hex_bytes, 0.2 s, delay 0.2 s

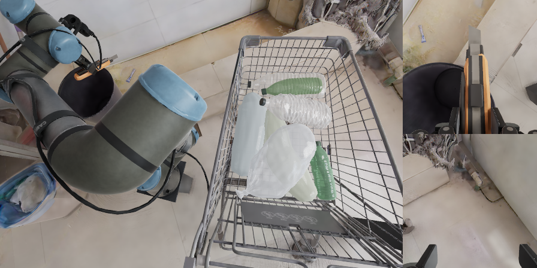R 800 516 201, 11 88 46, 98 -1 -21, 88. L -484 717 453, 1 100 7, 80 3 -59, 38. Camera 1360, -11 96 26, 99 11 0

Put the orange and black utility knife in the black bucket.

8008008008008008000006526CA9578817B8703FF5
